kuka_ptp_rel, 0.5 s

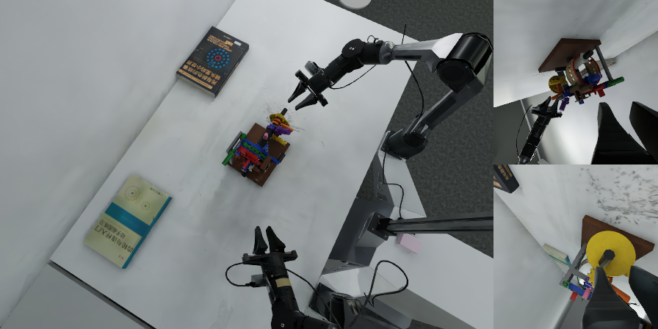R joints -9 100 -55 72 50 25, 388 -199 122, 41 68 -61, -87 7 -49, 30. L joints 25 72 -28 -79 59 -37, 281 217 177, 60 -65 -47, 80 49 36, 27. Camera 321 237 876, 13 -22 -97, -87 -49 0

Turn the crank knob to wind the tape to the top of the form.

R: PTP_REL {A1 3.88, A2 2.59, A3 -0.35, A4 3.96, A5 -3.33, A6 -2.68}
R: GRIP(30.7)
L: GRIP(26.0)
